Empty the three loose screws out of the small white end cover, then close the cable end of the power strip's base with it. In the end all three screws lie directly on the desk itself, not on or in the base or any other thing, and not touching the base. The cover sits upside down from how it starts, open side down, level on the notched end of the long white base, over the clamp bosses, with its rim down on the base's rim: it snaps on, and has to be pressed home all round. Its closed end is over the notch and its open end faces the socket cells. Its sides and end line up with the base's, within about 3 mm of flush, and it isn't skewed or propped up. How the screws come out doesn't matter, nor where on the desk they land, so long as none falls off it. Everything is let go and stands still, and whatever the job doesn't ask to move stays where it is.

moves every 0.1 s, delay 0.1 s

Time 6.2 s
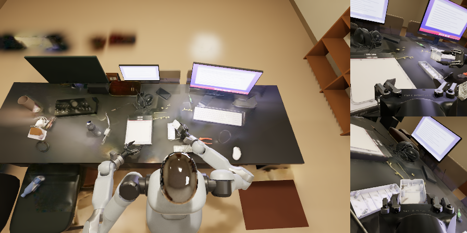C563 R509833394449538577553443563060e619796281 L440821351558535573581467452087e404775208

R481492488511487491490 L511503511500506491500
R483493489512488491490 L511504511499506491500
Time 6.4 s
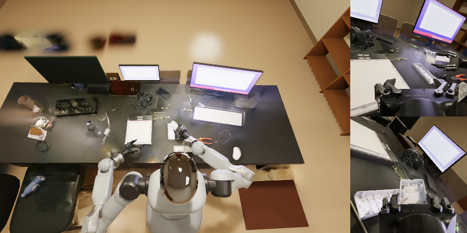C563 R504831391443534575540432561060e621794283 L444822354566530569575460446087e400778214

R481492488512487492490 L512504511498507491500
R483494488512487492490 L512503511498507491500
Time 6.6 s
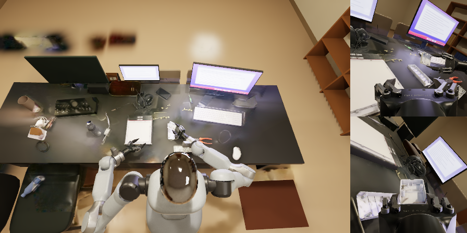C563 R499829388437530572530424558060e622792286 L447822356571526565568455443087e398781219

R485495490513487492490 L512504510498507491500
R485497490513487492490 L512504510498507492500
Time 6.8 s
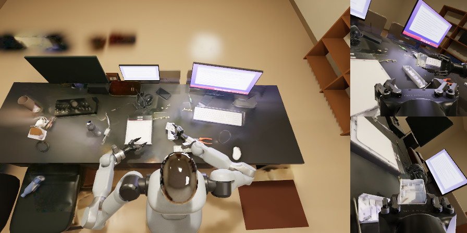C563 R496827385432527568520417552060e622790288 L450822358577521561562450440087e396783225

R485497490513488492490 L512504511498507492500
R486497491512488493490 L513503510497507492500
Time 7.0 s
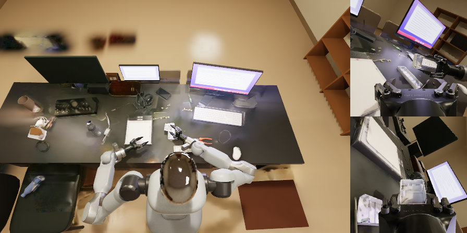C563 R492826383427524564510411545060e623789290 L454822360581517556555445437087e395785231

R486497491512487494490 L512503510496507492500
R488497493513487494490 L511502510497507493500
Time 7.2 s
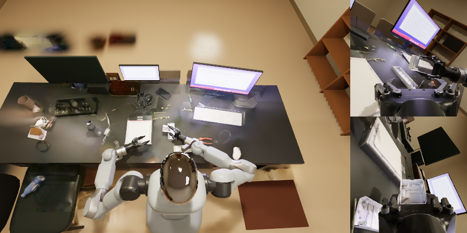C563 R489825381422522559502407537060e623788293 L457822361585513551548440435087e394788237

R489498493514487494490 L510503509497506493500
R491499494513488495490e498498507 L509503508497505494500
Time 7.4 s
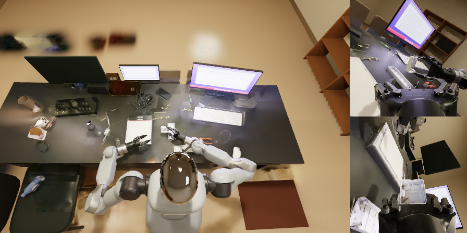C563 R486824379417519553495404527060e623787295 L459823363588510546541437434087e394790242

R492499495512489496490e497499506 L508503507497504496500
R493498497510491497490 L507501506498503496500e495500517
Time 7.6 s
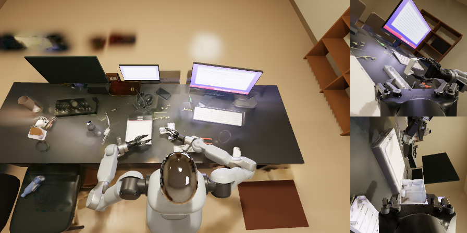C563 R485825378414518548491402520060e623787296 L461823364590508544538435434087e394791246

R494498498509492498490 L506501504499503496500e494498516
R494499497509491498490 L504503503498503498500
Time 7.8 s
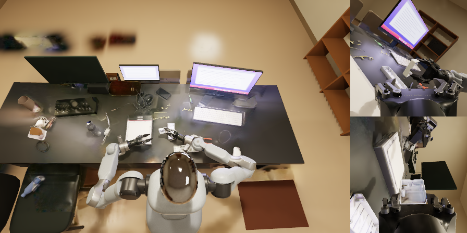C563 R483824377412516544488401511060e623786297 L463823365591506541534433434087e393791249

R494500498509491498490 L503501504498502498500
R495499499510491498490 L503500503499502498500
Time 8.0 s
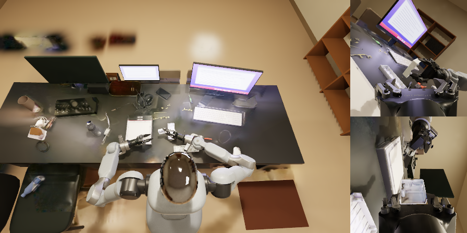C563 R481823376408514537486401502060e622786300 L464823365592505539531431434087e392791252

R494499497511490498490 L503500503
R495499498512488499490 L503501503499501499500e495496509
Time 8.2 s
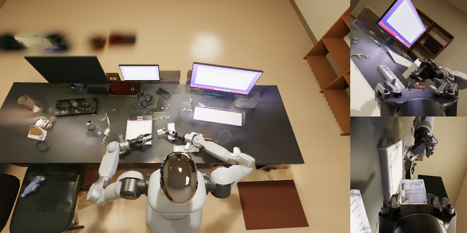C563 R480823375406512531485401492060e621785302 L464823366593504538530431434087e392791253

R495499498513487499490 L503501503499502498500e493495511
R498501501513487499490 L502502503499502499500
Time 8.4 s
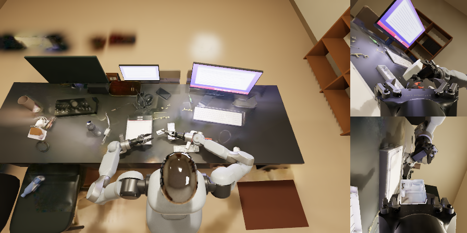C563 R479823374404510524486402484060e620784305 L465823366593503537528430434087e392791254

R498500501513486500490 L502501503499502499500
R500501503514487500490 L503500502499502498500
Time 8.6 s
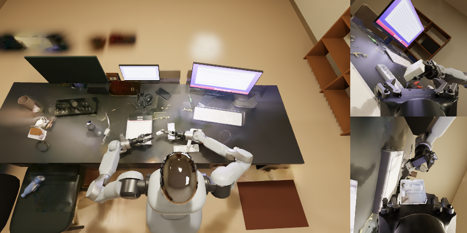C563 R478822373401508515488405472060e618784309 L466823367594502535526429434087e391790257

R501501503514487501490 L503500503
R501502503513487502490 L504501503499501498500e496496509
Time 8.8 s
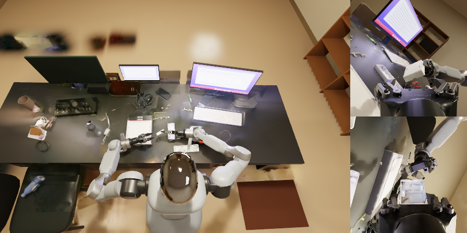C563 R478822372400505502494409459060e614783314 L467823367594501534524429434087e391791259

R501503504512487502490 L503500503499502498500e494495511
R501502504512486502490 L502502503498502500500
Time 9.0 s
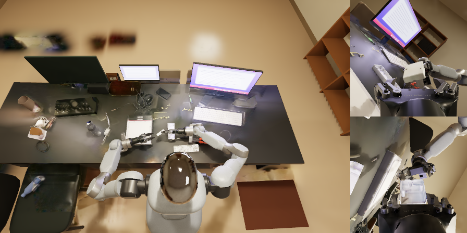C563 R478822372400504495499412452060e612782318 L468823367595500533522428434087e391790260

R500502504513486503490 L502501503498501499500
R500502505512487504490 L503500502499501498500
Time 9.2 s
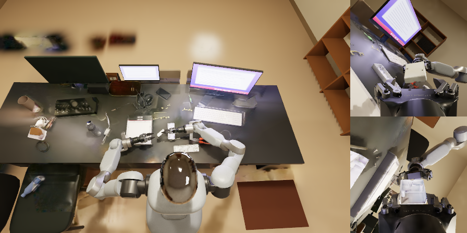C563 R479822372401502484507417444060e607781323 L468823368595500531521427435087e390790262

R500503504511487504490 L503500502499502498500
R501503505507493502490 L502500502e496496508
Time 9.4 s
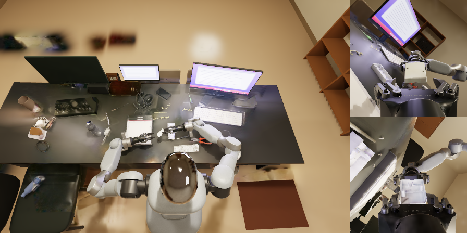C563 R479822372404500474517423438060e601780328 L469823368595499530519426435087e391790263

R500503505 L500500503e495495505
R501502501 L499502501
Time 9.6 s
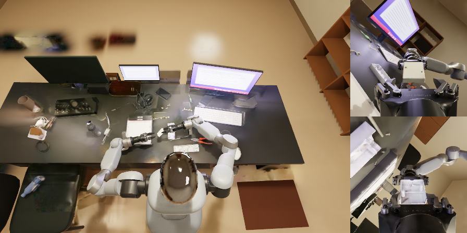C563 R478822373405500470520426436060e597779330 L469823368596498529518426436087e390790264

hold
hold
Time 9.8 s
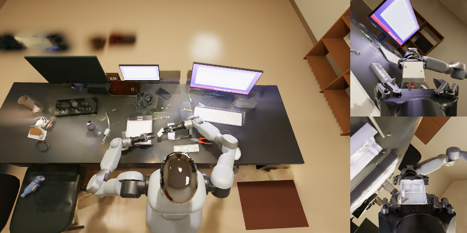C563 R479822373405501470519426436060e597779330 L469823368596498529518426436087e390790265

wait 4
L511500504
L523499509
L525497506501500500492
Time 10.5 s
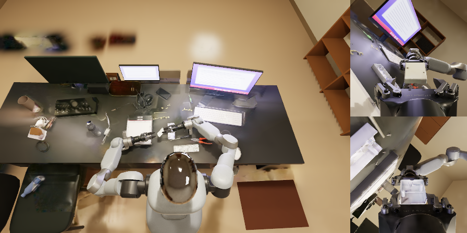C563 R479822373405501470519426436060e597779330 L471824370595499530520426436087e391790265

L518498503501500500492
L512499501500501500487
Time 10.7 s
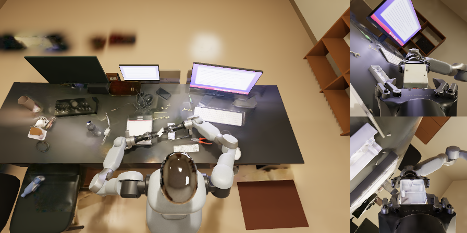C563 R479822373405501470519426436060e597779330 L476824371595499530520426436083e392792266

L510499501500501500491e498498505
L505498501500500500469e497497504
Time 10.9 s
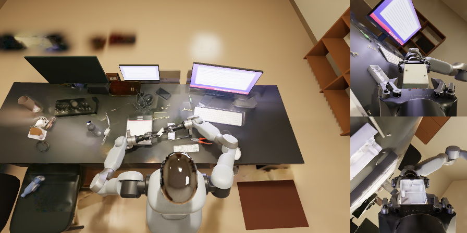C563 R479822373405501470519426436060e597779330 L478824372595499530520426436076e393792266

L502499499500500500472
L501499499500500500482
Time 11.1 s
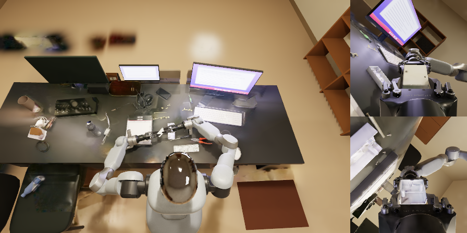C563 R479822373404501470519426436060e597779330 L479823372595499530520426436062e392792267

L501500499500500500487
L501500499500500500487
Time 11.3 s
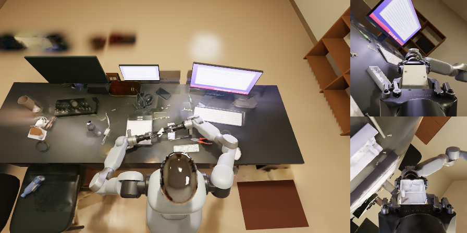C563 R479822373404501470519426436060e597779330 L479823372595499530520426436060e392792267

L501500499500500500487
R500500500500500500515
R500500500500500500515
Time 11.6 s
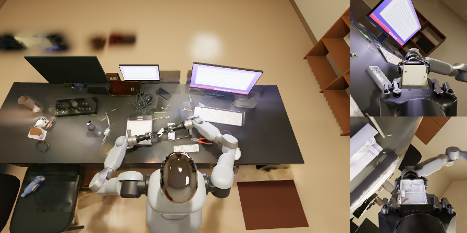C563 R479822373405501470519426436062e597779330 L479823372595499530520426436060e392792267

R500500500500500500511
hold
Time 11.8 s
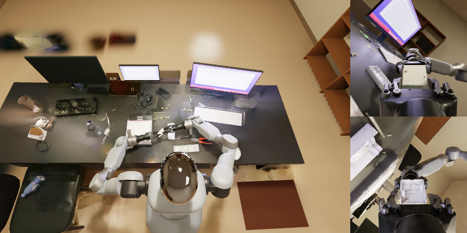C563 R479822373405501470519426436072e597779330 L479823372595499530520426436060e392792267

hold
hold
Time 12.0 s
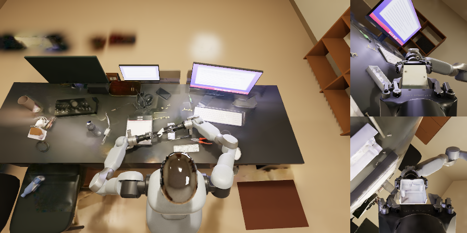C563 R479822373405501470519426436072e597779330 L479823372595499530520426436060e392792267

hold
R512499504500500500513
R523498507500500500513
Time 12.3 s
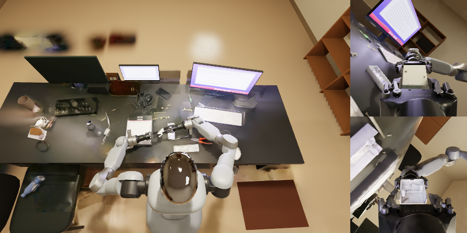C563 R479822373405500470520426436074e598779330 L479823372595499530520426436060e392792267

R530496512500503499509 L508501494505502506490
R529493512500505499500 L516503488510504512490
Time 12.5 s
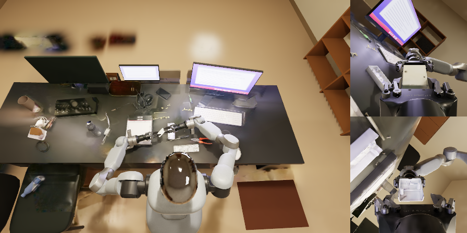C563 R484822374405500470520426436084e600778330 L479824371595501530521427435060e392791267

R527484511500508500500 L521501484512506514490
R526478510500510500500 L523503481511506514490
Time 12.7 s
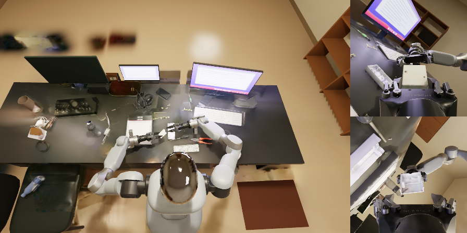C563 R491819378403501477515425435085e607776327 L484825368596510527527438427060e390789266

R524472506500511500500 L522504482510506512490
R520469505501511500500 L521505482510506511490
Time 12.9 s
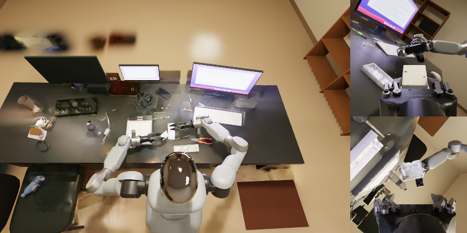C563 R496814380401502485508425434085e615773322 L488827365595518524530446421060e388788265

R514473501501507501500 L516504487507505508490
R506486499 L517505485508506509490
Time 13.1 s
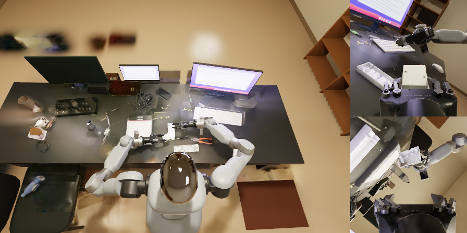C563 R499810380400502490505426433085e619772319 L491828363595522522530452418060e388787265

R501497499 L520509484510507512490
L524507482511509512490
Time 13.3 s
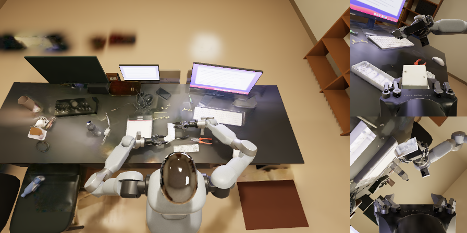C563 R500807380400501491505426433085e621771317 L494830360594528520531459414060e387786265

L523509482512509513490
L521510483511509512490
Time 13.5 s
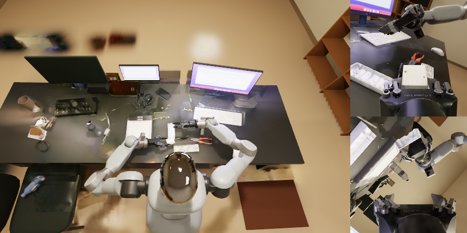C563 R500807380400501491505426433085e621771317 L499833356592536517529470409060e387786267

L521508483510510511490
L513504491506506507490
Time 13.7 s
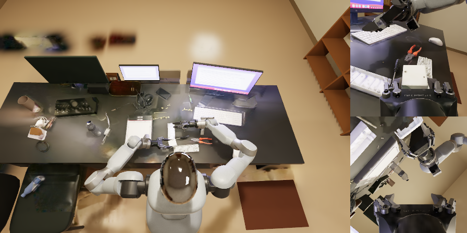C563 R500808380400501491505426433085e621771317 L504836352588545513523482404060e387786269

L512503492506506505490
L510508492507507508490
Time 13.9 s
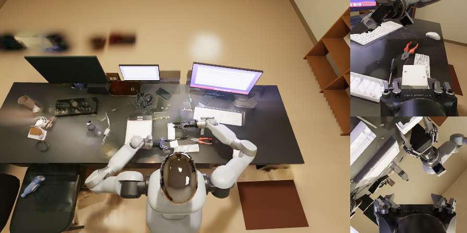C563 R500807380400501491505426433085e621771317 L506836351587547512521485403060e387786270

L512505491506507507490
L507501496504504503490
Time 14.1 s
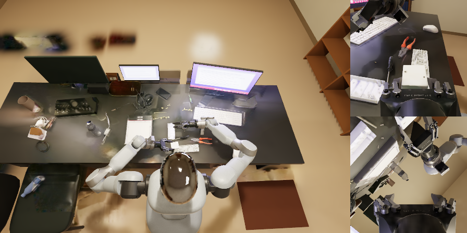C563 R500807380400501491505426433085e621771317 L507838349585552510517491402060e387786272

L505502496502502502490
L505505496502502502490
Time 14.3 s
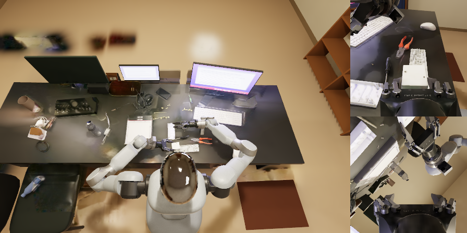C563 R500807380400501491505426433085e621771317 L509839348584553510515494401060e387786273

L507503495502503502490
L505503497502502502490
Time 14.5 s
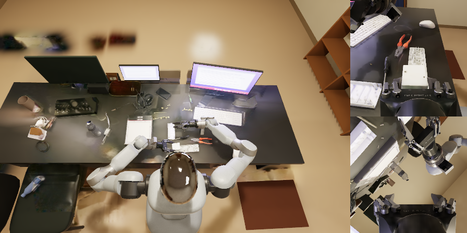C563 R500807380400501492505426433085e621771317 L510840347583554509514496401060e388786273

L504502498502502502490
L504503497501502502490
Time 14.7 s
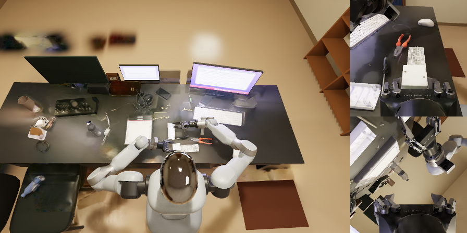C563 R500807380400501492505426433085e621771317 L510841347583556509512497401060e388787274

L505503497501502501490
L504503496501502501490
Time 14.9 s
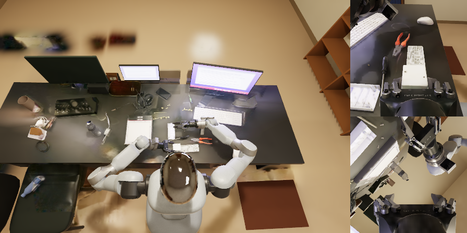C563 R500807380400501492505426433085e621771317 L511841347582556508511499401060e388787274

L502501498
hold
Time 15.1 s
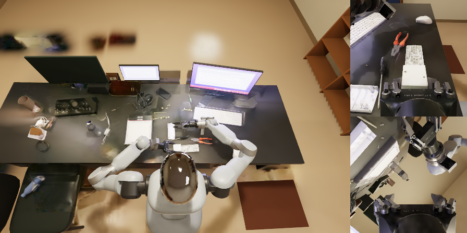C563 R500807380400501492505426433085e621771317 L512842346582557508510499401060e389787275

hold
hold
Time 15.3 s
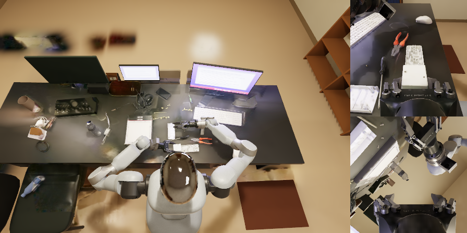C563 R500807380400501492505426433085e621771317 L512842346582557508510499401060e389787275

hold
L502504499
L504508498501499500490
L502511499
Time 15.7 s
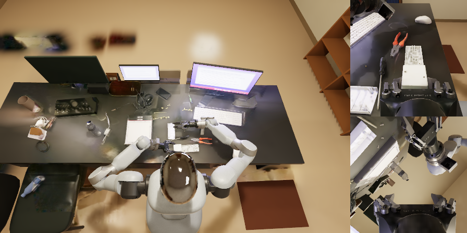C563 R500807380400501492505426433085e621771317 L513843346582557509510500401060e389788275

L500512497
L499509500
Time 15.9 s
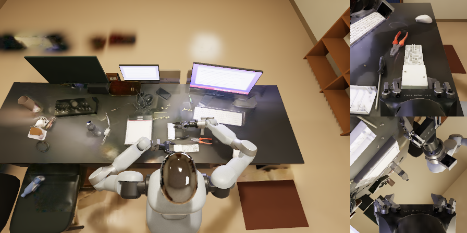C563 R500807380400501492505426433085e621771317 L513845345582557509510501401060e390788274

L498508500
L498508500
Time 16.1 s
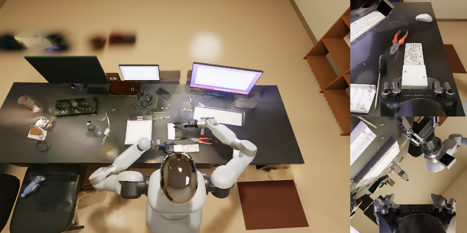C563 R500807380400501492505426433085e621771317 L513845345582557509510501401060e390788274

L497510500
L497510499
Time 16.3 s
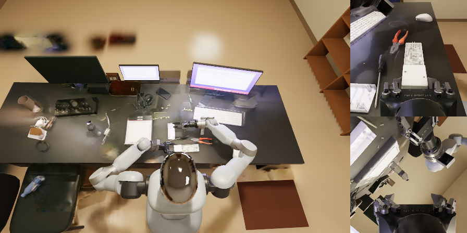C563 R500807380400501492505426433085e621771317 L513846346582556509510501401060e390789274

L496510499
L495512499
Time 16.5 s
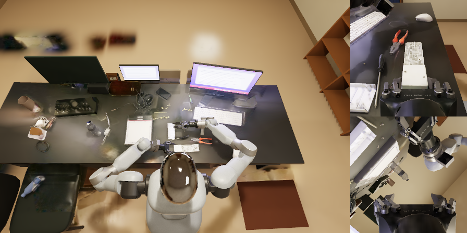C563 R500807380400501492505426433085e621771317 L513846346582556509510501401060e390789274

L495511499
L495511498
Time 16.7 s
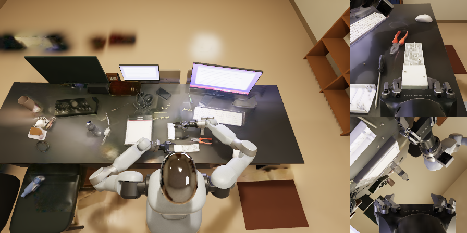C563 R500807380400501492505426433085e621771317 L513846346583555509510502401060e390789274

L495511498498499502490
L495511498498499502490
L495511498
L494511498
L494511498
L494511498
L496506498498500502527
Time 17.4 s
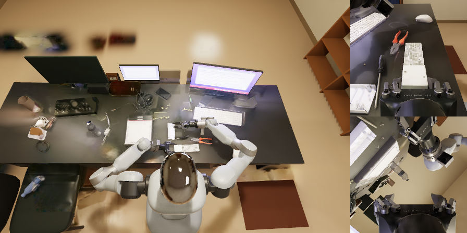C563 R500807380400501492505426433085e621771317 L514846346583555509510501401060e390789274

L498501499498500502527
L494491499499500501521
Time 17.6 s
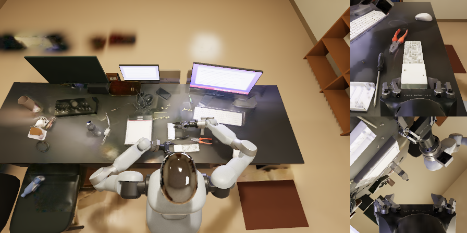C563 R500807380400501492505426433085e621771317 L513848345582557508510499401080e390789274

L489481500501500500507
L478474500
